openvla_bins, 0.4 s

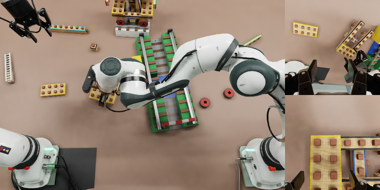R -182 -2 1033, -22 27 94, 26 -91 32, 87. L -397 -231 834, 24 55 80, 93 -38 -1, 61. Camera 1035, -1 -35 -94

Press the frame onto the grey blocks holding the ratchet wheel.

127 130 132 128 128 128 252 128 128 128 128 128 128 177
